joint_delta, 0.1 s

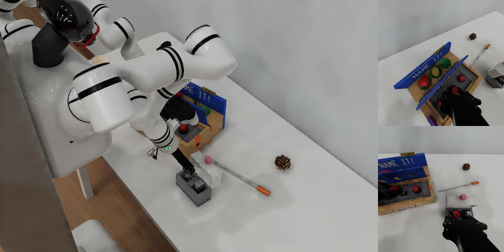R joints 86 93 -18 127 28 -71 -20, 253 -162 95, 41 -3 -91, -7 -100 0, 32. L joints -64 -89 154 99 133 58 -238, 349 50 104, 31 -21 -93, -58 -82 0, 32. Camera -260 -773 1032, 46 55 -70, 76 -65 0

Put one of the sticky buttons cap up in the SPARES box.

R470530488478473476505468 L501499498501500503501468
